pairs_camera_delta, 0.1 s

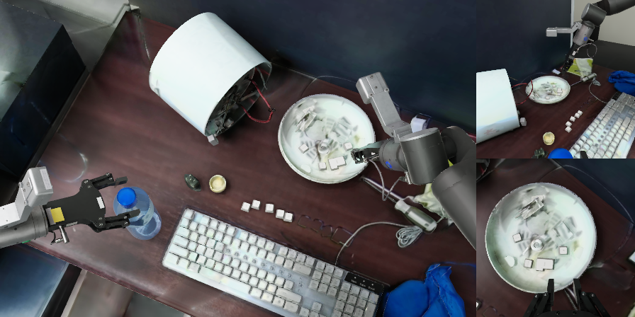R 255 -17 1055, -12 -3 99, 95 -28 10, 25. L -197 68 914, 84 -20 50, 40 86 -32, 59. Camera 1089, 0 -35 -94

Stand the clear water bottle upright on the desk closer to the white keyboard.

R: position x=+0 y=+0 z=+0 rotation rx=+0.0 ry=+0.1 rz=+0.0 grip=+1 | L: position x=-4 y=+0 z=-4 rotation rx=-0.4 ry=-0.3 rz=+0.0 grip=+1
